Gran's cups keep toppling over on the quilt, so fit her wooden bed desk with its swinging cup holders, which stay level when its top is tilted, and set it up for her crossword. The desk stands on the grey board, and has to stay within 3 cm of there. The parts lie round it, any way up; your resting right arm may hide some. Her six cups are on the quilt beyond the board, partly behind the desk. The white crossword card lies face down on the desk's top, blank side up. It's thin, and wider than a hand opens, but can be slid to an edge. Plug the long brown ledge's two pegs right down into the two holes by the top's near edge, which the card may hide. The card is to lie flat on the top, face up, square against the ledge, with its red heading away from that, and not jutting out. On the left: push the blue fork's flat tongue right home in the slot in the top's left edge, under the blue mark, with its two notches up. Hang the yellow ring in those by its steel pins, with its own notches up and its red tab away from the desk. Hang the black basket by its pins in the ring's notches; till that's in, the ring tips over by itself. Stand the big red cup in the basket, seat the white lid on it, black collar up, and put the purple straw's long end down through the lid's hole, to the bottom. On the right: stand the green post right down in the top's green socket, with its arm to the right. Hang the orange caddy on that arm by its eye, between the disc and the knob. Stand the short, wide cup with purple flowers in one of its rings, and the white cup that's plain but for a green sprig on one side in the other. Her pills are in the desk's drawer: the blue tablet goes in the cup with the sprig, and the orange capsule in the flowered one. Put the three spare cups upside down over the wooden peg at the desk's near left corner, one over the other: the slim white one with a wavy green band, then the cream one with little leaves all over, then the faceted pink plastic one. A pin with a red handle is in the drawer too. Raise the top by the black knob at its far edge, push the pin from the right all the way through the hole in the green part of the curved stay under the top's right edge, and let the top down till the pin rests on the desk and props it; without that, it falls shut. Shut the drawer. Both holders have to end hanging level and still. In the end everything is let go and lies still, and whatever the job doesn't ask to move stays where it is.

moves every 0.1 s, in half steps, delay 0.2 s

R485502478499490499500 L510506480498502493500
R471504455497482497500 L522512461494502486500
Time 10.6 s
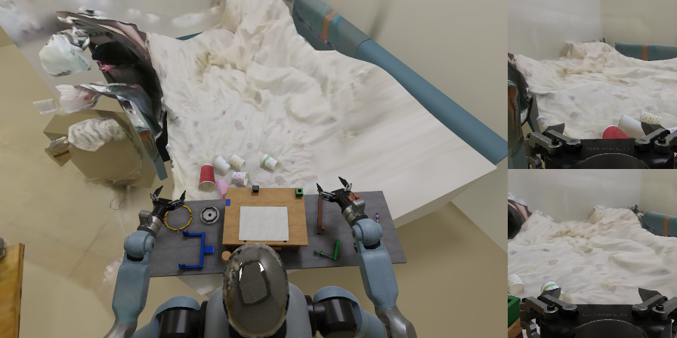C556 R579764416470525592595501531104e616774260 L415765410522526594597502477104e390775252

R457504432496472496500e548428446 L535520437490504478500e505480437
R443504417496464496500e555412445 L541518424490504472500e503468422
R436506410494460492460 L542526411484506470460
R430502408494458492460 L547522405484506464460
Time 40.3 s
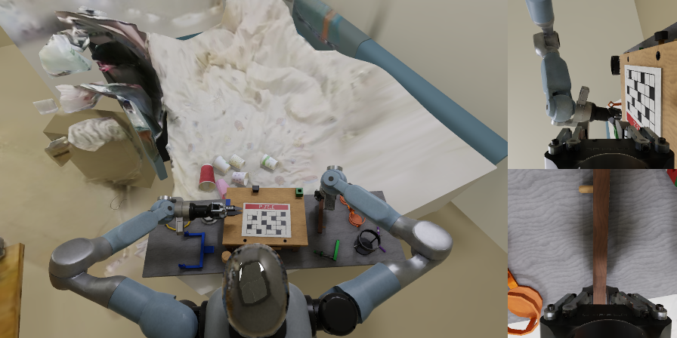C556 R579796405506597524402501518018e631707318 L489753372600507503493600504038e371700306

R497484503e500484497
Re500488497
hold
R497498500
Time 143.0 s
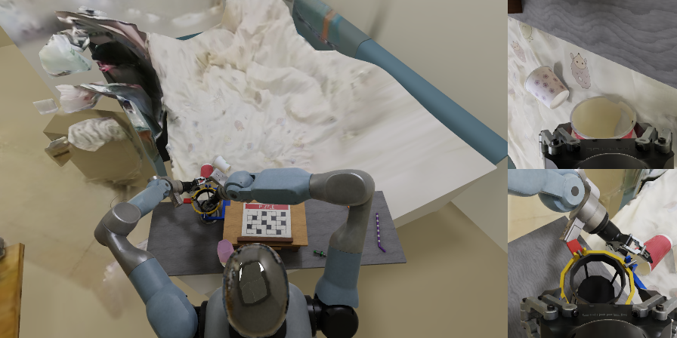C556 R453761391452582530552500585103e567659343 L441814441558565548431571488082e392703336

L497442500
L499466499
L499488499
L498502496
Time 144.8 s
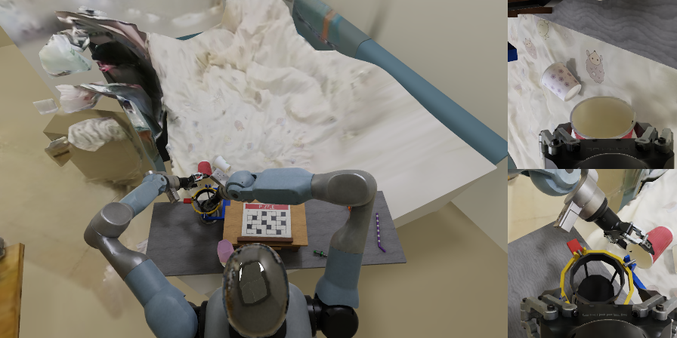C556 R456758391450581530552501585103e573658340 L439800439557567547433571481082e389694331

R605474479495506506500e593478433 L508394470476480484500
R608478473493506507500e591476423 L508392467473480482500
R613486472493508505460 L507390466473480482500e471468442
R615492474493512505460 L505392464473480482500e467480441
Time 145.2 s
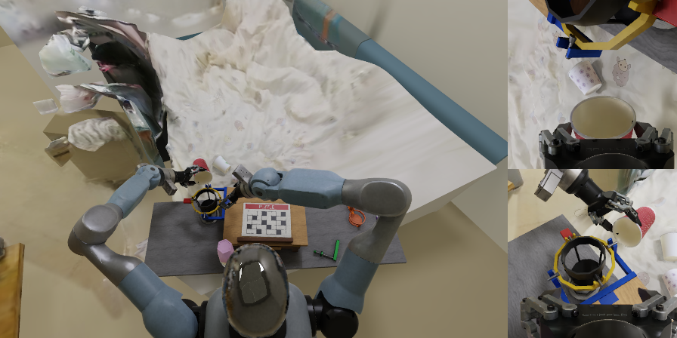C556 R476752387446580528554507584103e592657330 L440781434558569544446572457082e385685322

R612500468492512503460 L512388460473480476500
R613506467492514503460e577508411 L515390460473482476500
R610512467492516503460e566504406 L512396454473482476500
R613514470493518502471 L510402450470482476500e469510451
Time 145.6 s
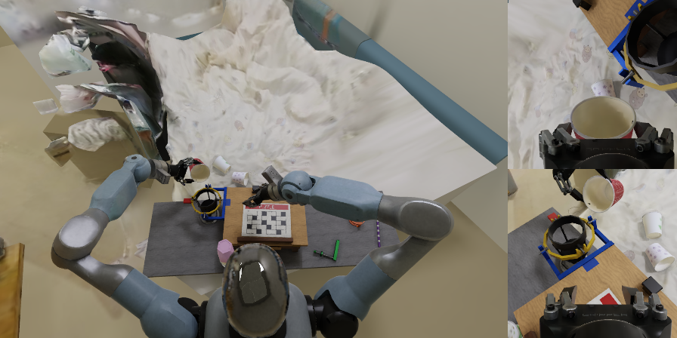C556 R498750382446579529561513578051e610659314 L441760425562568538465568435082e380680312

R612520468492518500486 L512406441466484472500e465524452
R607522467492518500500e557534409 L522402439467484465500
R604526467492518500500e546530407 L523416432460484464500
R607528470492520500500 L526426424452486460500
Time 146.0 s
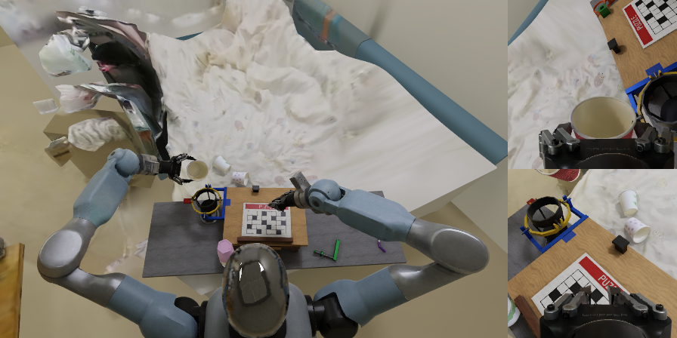C556 R521753377449580532571518568022e624665296 L444741413572563530488554416083e376681303

R606530469492522500500 L526460426451488462500
R602532467493522499500e512508406 L523488432451490464500e478540480
R602534467491522498500e491484408 L520516448455494473500e484538497
R605536470493522496500 L516528464462498479500
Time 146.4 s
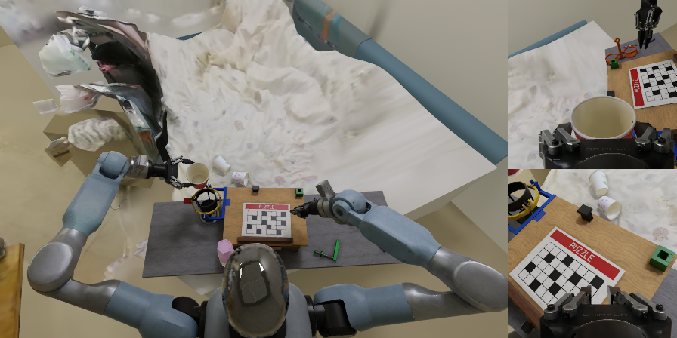C556 R542759372454582535580521556022e631671278 L449731398585550518508522403083e372684297

R606536471493524496500 L510522482480500490500
R603538469493524496500e456446439 L501510496
R603540472494524495500e442428456
R607544467491524492500
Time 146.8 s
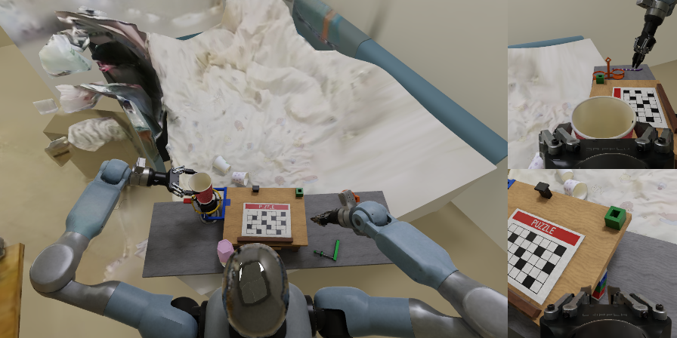C556 R566766366463585538589521540022e626666262 L451735393589544511510505401083e371688297

R604544467491524492500
R605542473493526493500e455452497
R605542473494526492500e454446512
R609548468492526491500
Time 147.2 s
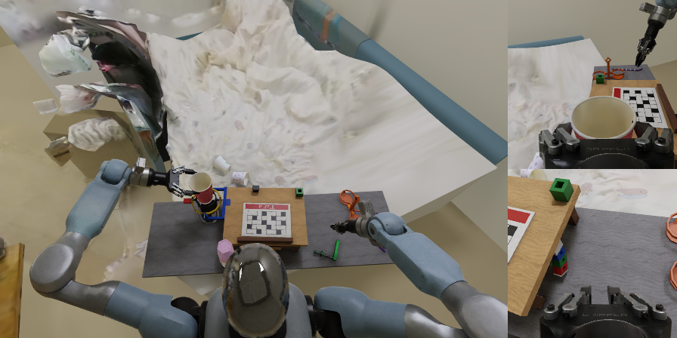C556 R584773362473588540595518525022e619657258 L451735393589544511510504401083e371688297

R606548469492526491500
R607544470494526489500e488484519
R606542471494524489500e490486523
R607544470494526489500
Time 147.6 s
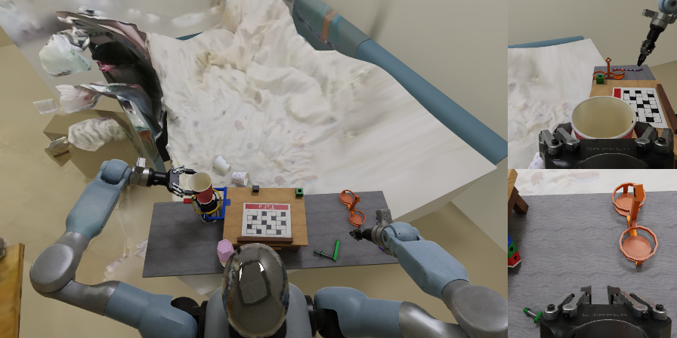C556 R605782357486591540599512507022e614652260 L451735393589544511510504401083e371688297

R603542472497526489500
R596542473497524489500
R579534477495518490500
R563526481497514492500
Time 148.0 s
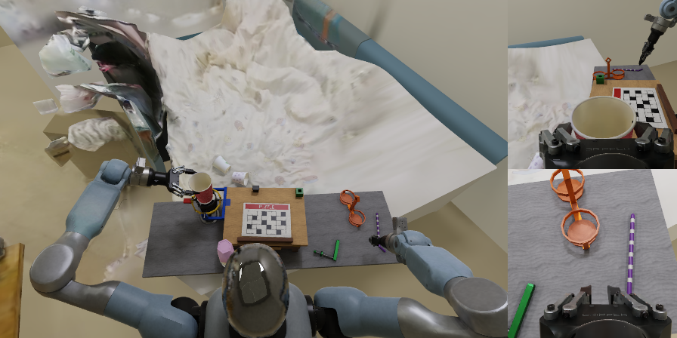C556 R626790352501592539599504489022e614651263 L451735393589544511510504401083e371688297

R533516490498508496500
R509510492
R500504497
R500504497
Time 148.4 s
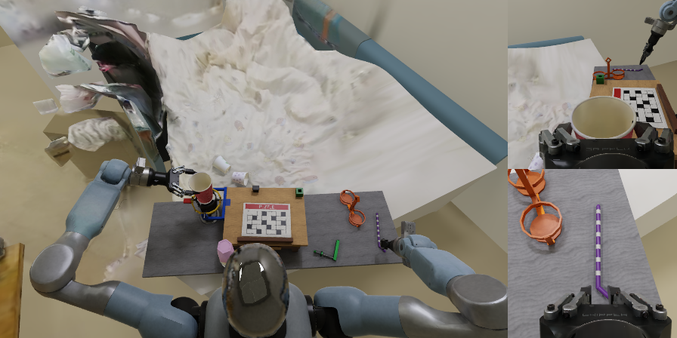C556 R634792350506592538599500483022e616652265 L451735393589544511510504401083e371688298

R500504497
R500504497
R498504496
R498502496
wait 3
L497514503501500496500
L496526504501500493500
L495542503
L497546503
L499558501
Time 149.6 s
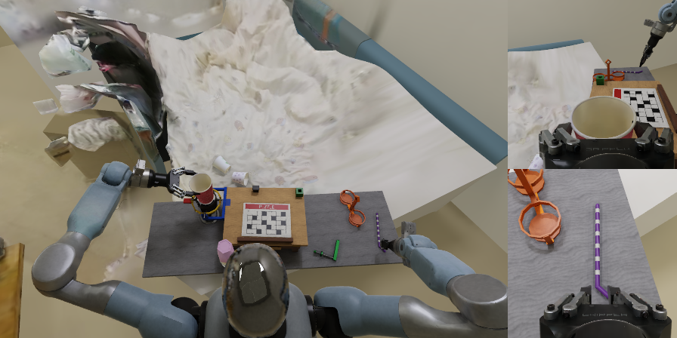C556 R634793349506592537599500483022e616652265 L451739394591541511510505401083e370690299

L499564499
L500550497
L500538497e496518504
L501534499e496518504
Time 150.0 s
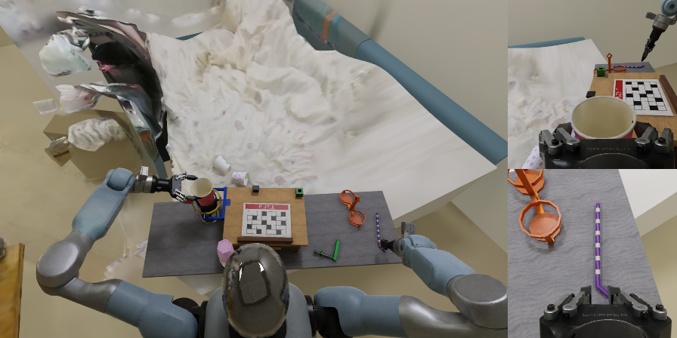C556 R634793349506593537599500483022e616652265 L450749394591541511510504401083e370693300

L500532500
L500526500
L499520501
L500518500
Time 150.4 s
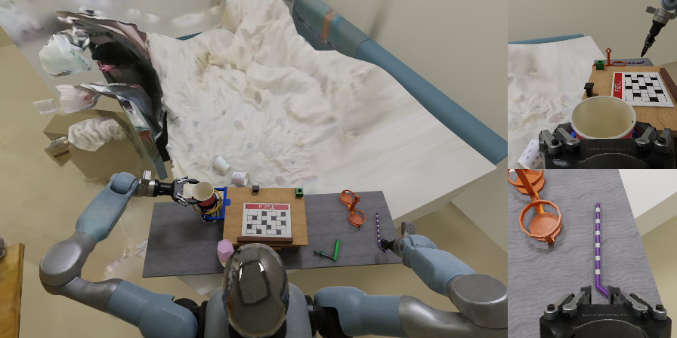C556 R634793349506593537599500483022e616652265 L450755394591541511510504401083e370695301

L500518500
L499520499
L499520499
L499516501
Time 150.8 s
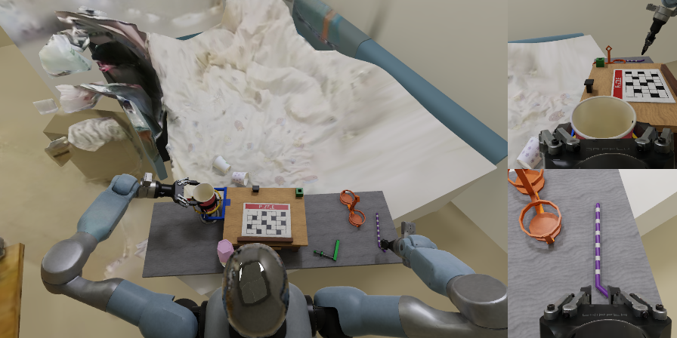C556 R634793349506593537599500483022e616652265 L450757394591541511510505401083e370696302

L500510500
L497508500
L499508499
L499508499
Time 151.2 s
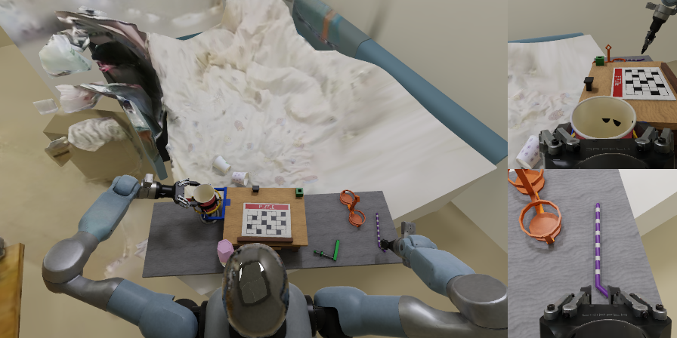C556 R634793349506593537599500483022e616652265 L451758394591540511510505401083e370696303

L499508499
L497508500
L497508500
L499508499
L499508499
L499508499
L497506500
L497506500
L499506499
L499506499499500501519
L497506500499500501519
L500502500500500500515
L500498500500500500505
hold
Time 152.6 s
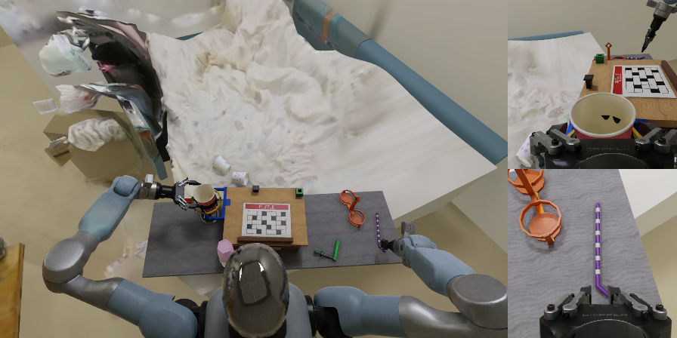C556 R634793349506593537599500483022e616652265 L450760394590541511510504401101e370696303

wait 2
L481488497
L460478494
L446474500
L446474500
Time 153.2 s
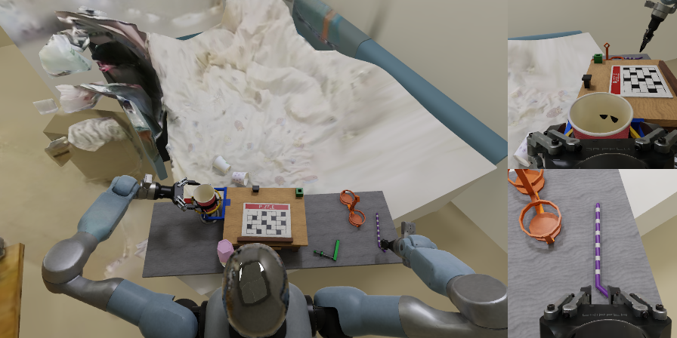C556 R634793349506593537599500483022e616652265 L447758393591541510509504400101e370696301

L445484499501490499500
L440496498501480499500
L434524487501472499494
L434540478501468499494
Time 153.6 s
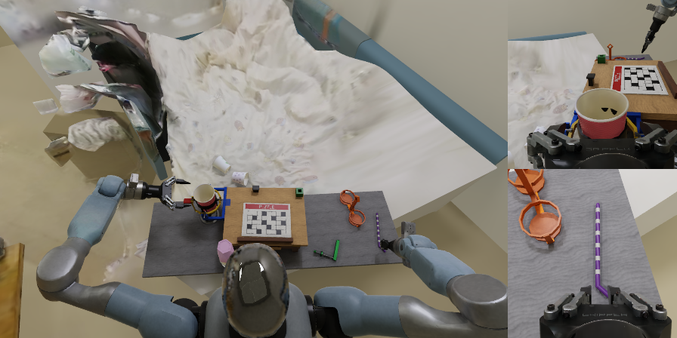C556 R634793349506593537599500483022e616652265 L435756392590541516516504401101e367699293

L452564473497466497492e477570396
L474574472497468497500e486570404
L504584469497470497500
L521590471496470499500
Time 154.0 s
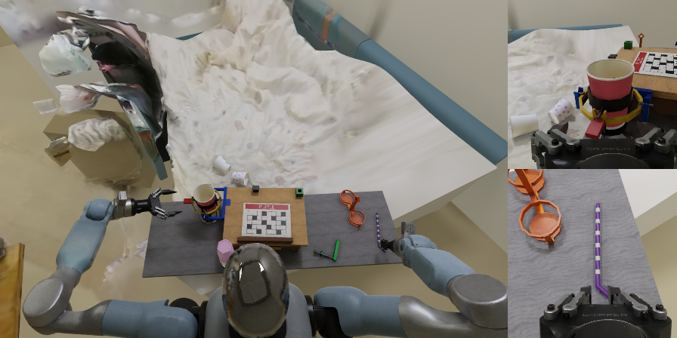C556 R634793349506593537599500483022e616652265 L424769389583542537540503408093e363710275

L548590470493468502500
L564586474492466503500
L582562477493468502500
L587546484492470503500
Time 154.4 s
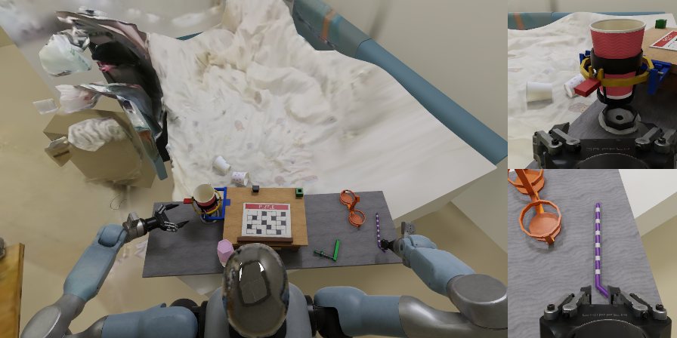C556 R634793349506593537599500483022e616652265 L430789385567546558565502424092e363718261

L576526487495478503500
L565514491496486502500
L535506494497492500500e497486519
L519500493
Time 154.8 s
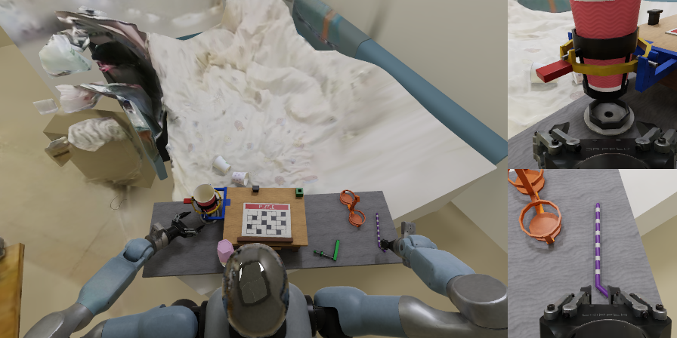C556 R634793349506593537599500483022e616652265 L441794385556549567576501435092e363719259

L504498498
L503498500
hold
L501496501
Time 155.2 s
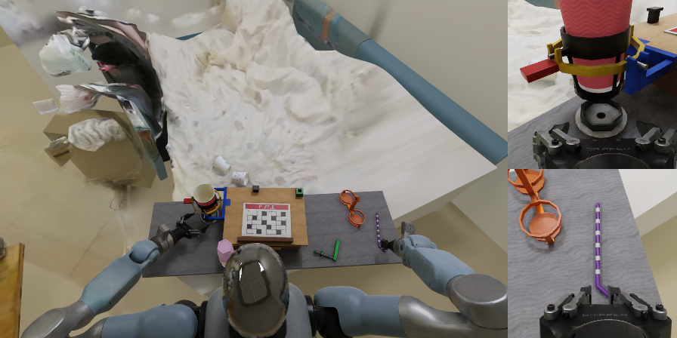C556 R634793349506593537599500483022e616652265 L443795383555550566577500436092e363717261

L501496501
L501496501
L501496501
L501496501
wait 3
L512508516
L524514530
L517516520
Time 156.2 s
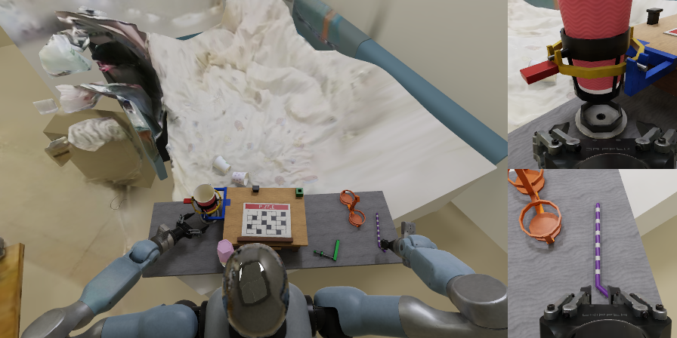C556 R634793349506593537599500483022e616652265 L444794385556549567577500436092e363716263

L511520515
L511520518
L512518513
L506516511
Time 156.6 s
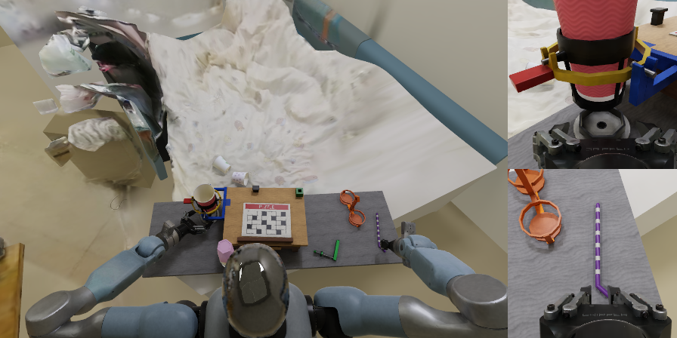C556 R634793349506593537599500483022e616652265 L448797389556549567576500436092e363713273

L506514511
L502510507500500500460
L499506501500500500460
L496506499499500501460
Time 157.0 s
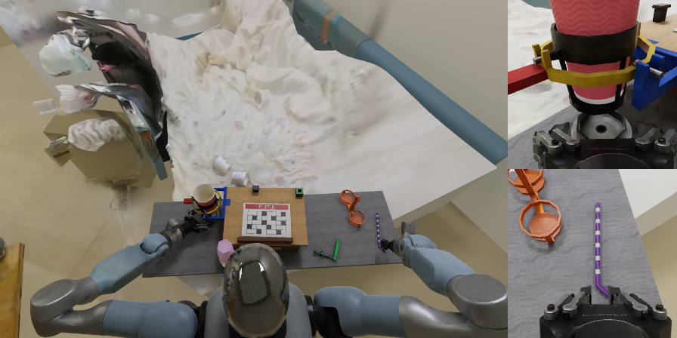C556 R634793349506593537599500483022e616652265 L450798391556549567576500435075e363711279

L497504500499500501460
L497504500500500500460
L497504500500500500460
L497490500
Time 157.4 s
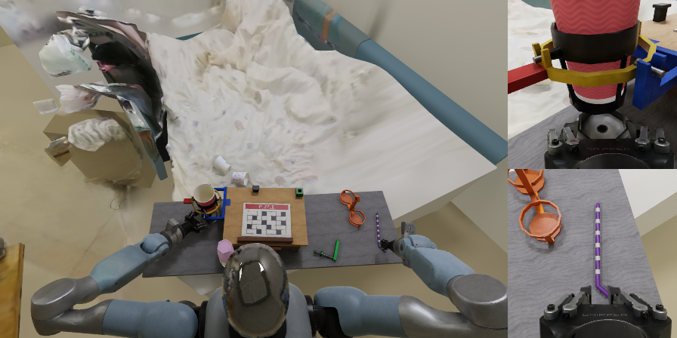C556 R634793349506593537599500483022e616652265 L450798391556549567576500435068e363711279

L499474499
L499476501
L502486504
hold
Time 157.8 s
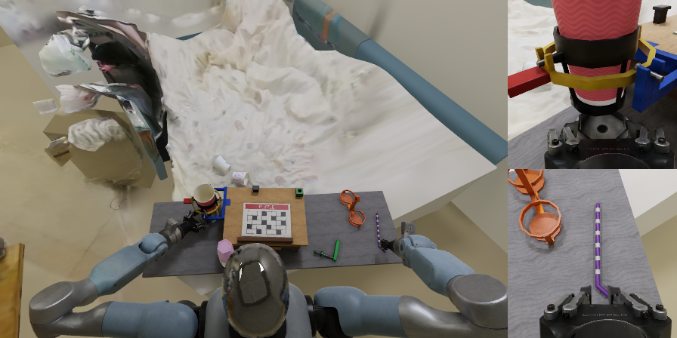C556 R634793349506593537599500483022e616652265 L449796391556549567576500436068e363712277

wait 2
L474496493501504501490
L448496483502510504490
L408492480502514504490
L394484478504518504490
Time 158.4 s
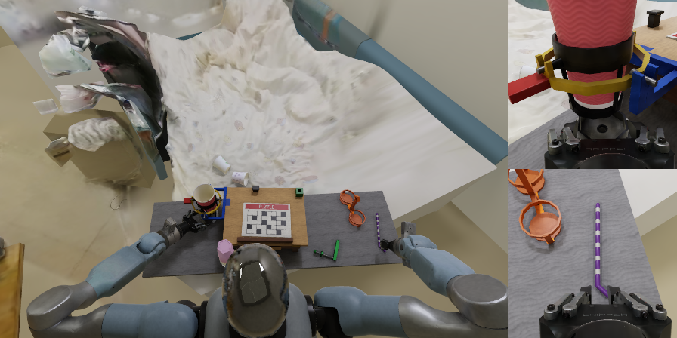C556 R634793349506593537599500483022e616652265 L446795388559550564573501432068e363714271

L379474483504520504490
L380466484504524504490
L384446495503528503490
L391434499501530501490e495478539
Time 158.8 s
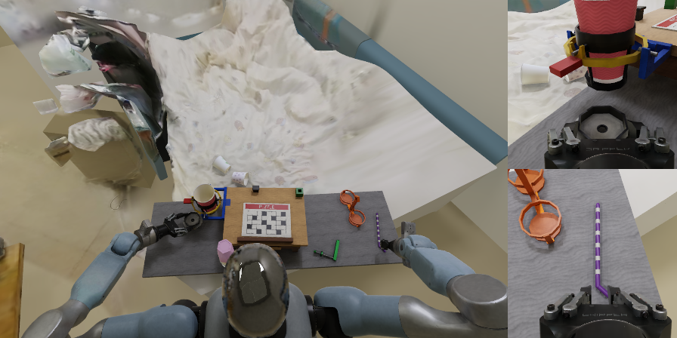C556 R634793349506593537599500483022e616652265 L426791382569550552559503419068e363718261

L417424514500528500490
L440432516497524500490
L469422523497526497490
L486406533497526495490
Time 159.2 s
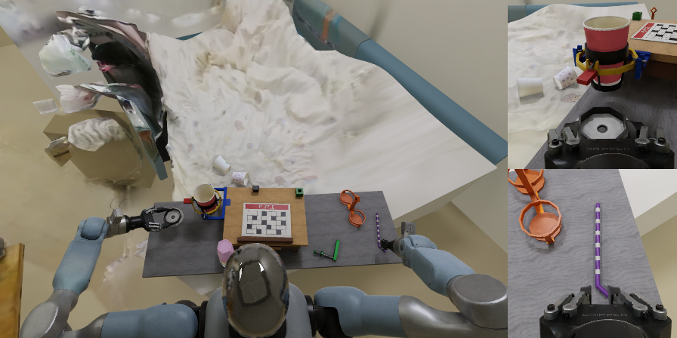C556 R634793349506593537599500483022e616652265 L412777381580550535539501408068e363714270

L514400542496522496490
L529404545494518495490
L556412542494514495490
L569422543496508496490
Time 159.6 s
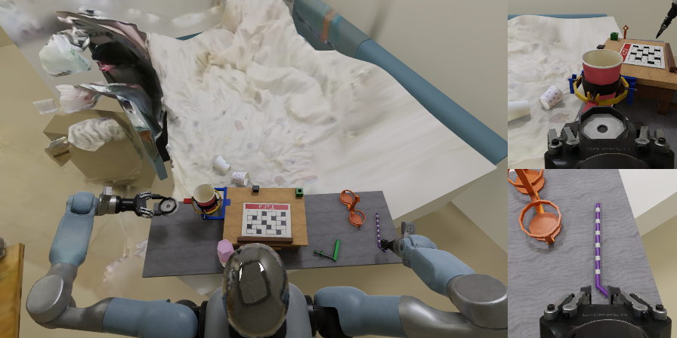C556 R634793349506593537599500483022e616652265 L414757387587546518522496403068e364708285

L587436532497502497490
L601450528497496500490
L610474512499490501490e496508486
L613492502502486504490e490520472
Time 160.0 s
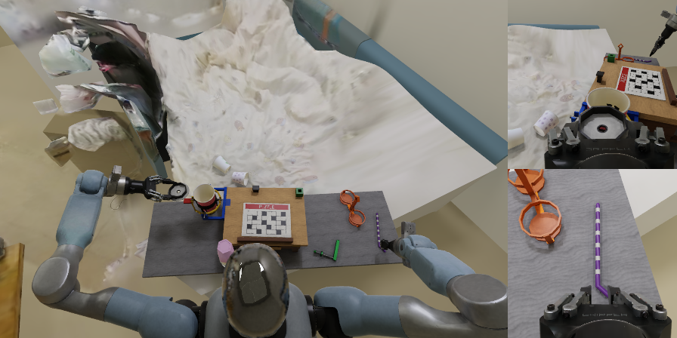C556 R634793349506593537599500483022e616652265 L430745395588546516522492403068e366704292

L593512486502484504490
L578522479502486504490
L543516482501494501490
L519502488
